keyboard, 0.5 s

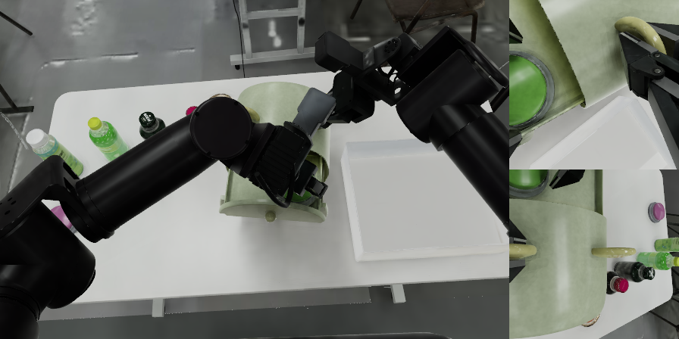R 74 648 417, -64 77 7, 11 -1 99, 14. L 38 685 305, 17 95 26, 83 0 -55, 80. Camera 909, -5 90 43, 100 6 0

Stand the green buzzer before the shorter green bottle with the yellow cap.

R> x13 L> f11 x24
